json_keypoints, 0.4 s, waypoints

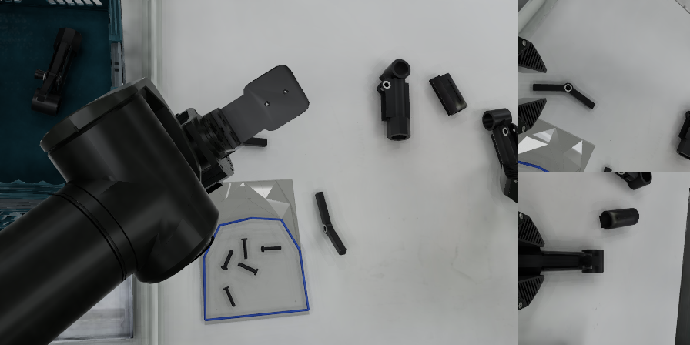R 529 -410 21, 67 11 -73, 17 -99 1, 30. L 544 47 76, 35 -34 -87, -84 -52 -14, 27. Camera 295 193 846, 26 -25 -93, -6 -97 24
{"right": {"points": [447.9, -423.7, 108.2, 524.5, -385.5, 20.5, 533.1, -434.6, 20.8]}, "left": {"points": [501.6, 87.7, 181.2, 524.5, 35.2, 73.2, 563.8, 59.7, 79.7]}}

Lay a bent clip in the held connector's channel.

{"right": {"points": [439.2, -422.3, 138.8, 518.3, -398.5, 51.2, 521.8, -418.1, 51.3]}, "left": {"points": [507.3, 84.2, 159.6, 529.7, 31.9, 51.6, 568.2, 55.5, 57.7]}}
